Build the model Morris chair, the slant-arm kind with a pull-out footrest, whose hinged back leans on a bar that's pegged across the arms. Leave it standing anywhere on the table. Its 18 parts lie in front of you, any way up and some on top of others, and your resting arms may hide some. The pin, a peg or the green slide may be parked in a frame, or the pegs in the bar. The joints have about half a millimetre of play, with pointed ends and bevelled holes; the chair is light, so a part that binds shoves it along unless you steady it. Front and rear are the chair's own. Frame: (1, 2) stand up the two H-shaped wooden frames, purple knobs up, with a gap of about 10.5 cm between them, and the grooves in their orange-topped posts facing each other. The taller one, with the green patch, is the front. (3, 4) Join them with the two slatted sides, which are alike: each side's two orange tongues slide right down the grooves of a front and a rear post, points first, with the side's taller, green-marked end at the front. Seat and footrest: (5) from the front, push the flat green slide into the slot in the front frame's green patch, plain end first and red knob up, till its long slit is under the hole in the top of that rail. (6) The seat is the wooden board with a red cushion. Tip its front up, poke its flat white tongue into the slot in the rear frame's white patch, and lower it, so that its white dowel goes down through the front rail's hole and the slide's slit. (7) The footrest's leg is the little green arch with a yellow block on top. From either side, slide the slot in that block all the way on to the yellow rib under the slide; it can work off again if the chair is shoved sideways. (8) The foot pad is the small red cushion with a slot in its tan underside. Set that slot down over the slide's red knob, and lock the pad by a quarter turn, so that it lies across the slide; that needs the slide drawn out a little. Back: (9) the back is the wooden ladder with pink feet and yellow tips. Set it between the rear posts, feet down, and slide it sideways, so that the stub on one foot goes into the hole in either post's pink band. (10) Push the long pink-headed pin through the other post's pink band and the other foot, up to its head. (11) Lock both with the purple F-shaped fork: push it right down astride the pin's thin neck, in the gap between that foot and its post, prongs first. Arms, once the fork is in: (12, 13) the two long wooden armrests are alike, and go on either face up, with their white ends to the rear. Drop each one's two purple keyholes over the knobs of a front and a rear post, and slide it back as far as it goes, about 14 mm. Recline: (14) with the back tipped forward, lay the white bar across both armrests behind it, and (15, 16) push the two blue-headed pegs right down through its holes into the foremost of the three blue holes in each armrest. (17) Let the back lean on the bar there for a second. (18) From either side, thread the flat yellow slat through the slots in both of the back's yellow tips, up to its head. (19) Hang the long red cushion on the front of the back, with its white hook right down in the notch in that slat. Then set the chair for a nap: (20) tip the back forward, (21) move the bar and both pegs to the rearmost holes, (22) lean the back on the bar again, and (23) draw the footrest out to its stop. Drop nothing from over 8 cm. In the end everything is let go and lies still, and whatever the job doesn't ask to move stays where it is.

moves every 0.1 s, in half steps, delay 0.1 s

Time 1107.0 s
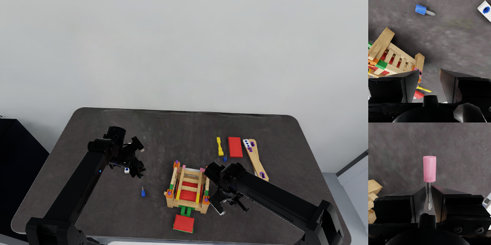C549 R555701319524595518557501418007 L465680344540589522438508578032

R494480490500470489493 L571488473473492487505
R494482492503472490493 L567488473475494486500
R494482492503472490493 L567488473475494486510
R494482490502470488493 L571486473473494487510
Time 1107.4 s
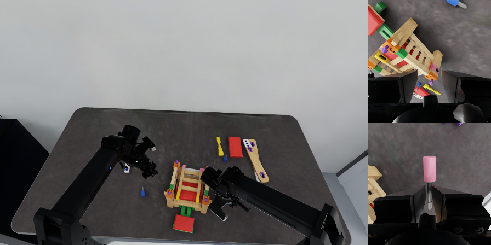C549 R553697317526594523571498430008 L478678339546589510437525574038

R496484491502472488493 L567486475473494487506
R496484491502472488493 L567486473473494487500
R496484491502470488493 L570484471473494487500
R496484491500472489493 L567486473476494488500
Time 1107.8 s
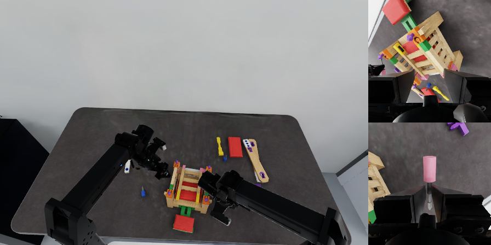C549 R552694316527592529582494444008 L490677335552586497436541565046

R496484491500472489493 L565486474473494487493
R494484490502470488493 L569484474473494487493
R494484492503472490493 L567486475475494486495
R496486491502472488493 L567484475475494486495
